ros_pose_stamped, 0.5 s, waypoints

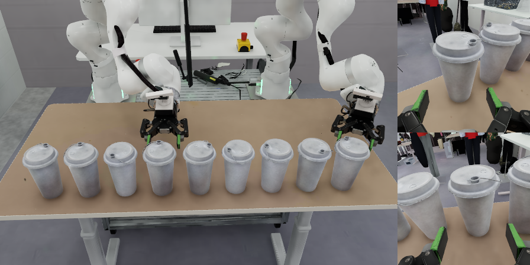R 681 -101 98, 97 -3 -25, -3 -100 -1, 81. L 701 472 96, 84 -49 -26, -50 -86 -1, 81. Camera 1487 -26 729, -81 3 -58, 4 100 0
right_pose: {position: {x: 0.6806, y: -0.1008, z: 0.0980}, orientation: {x: 0.791, y: -0.017, z: 0.612, w: 0.007}}
right_gripper: {position: 0.0809}
left_pose: {position: {x: 0.7010, y: 0.4716, z: 0.0961}, orientation: {x: 0.764, y: -0.209, z: 0.590, w: 0.156}}
left_gripper: {position: 0.0808}

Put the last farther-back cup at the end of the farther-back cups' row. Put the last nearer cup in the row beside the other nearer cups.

right_pose: {position: {x: 0.6603, y: -0.1025, z: 0.1122}, orientation: {x: 0.791, y: -0.017, z: 0.611, w: 0.009}}
right_gripper: {position: 0.0812}
left_pose: {position: {x: 0.6812, y: 0.4790, z: 0.1109}, orientation: {x: 0.765, y: -0.210, z: 0.588, w: 0.158}}
left_gripper: {position: 0.0812}
